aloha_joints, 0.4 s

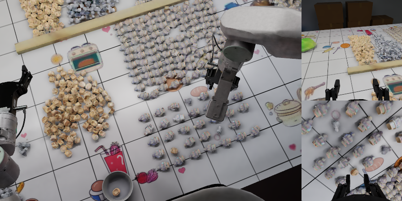R joints 93 54 -126 -95 -7 -8 55, 377 -299 52, 0 0 -100, 64 77 0, 29. L joints 0 12 2 -102 -11 28 -5, 563 210 155, 95 -18 -27, -18 -98 1, 70. Camera 110 7 877, 34 -13 -93, -36 -93 0
[-0.007, 0.203, 0.040, -1.784, -0.194, 0.486, -0.094, 1.00, 1.627, 0.941, -2.199, -1.662, -0.115, -0.143, 0.955, 0.42]

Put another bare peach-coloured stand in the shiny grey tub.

[-0.007, 0.203, 0.040, -1.784, -0.194, 0.486, -0.094, 1.00, 1.616, 0.942, -2.205, -1.628, -0.123, -0.172, 0.940, 0.43]
